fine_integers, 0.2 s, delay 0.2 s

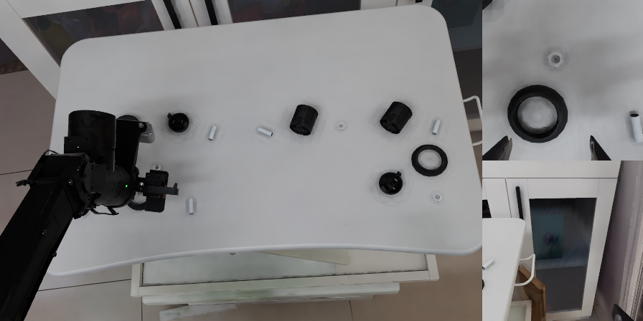R 247 -298 103, 99 -3 -12, -4 -100 -2, 88. L 304 299 48, 30 -4 -95, -11 -99 1, 57. Camera 0 11 849, 40 14 -90, 5 -99 -13
24700,-29807,10321,23432,-654,20793,8760,30443,29856,4796,30775,-1666,4744,5703

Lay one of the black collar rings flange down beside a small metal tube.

24700,-29801,10332,23431,-652,20798,8760,30952,30635,4672,31117,-227,4043,5740
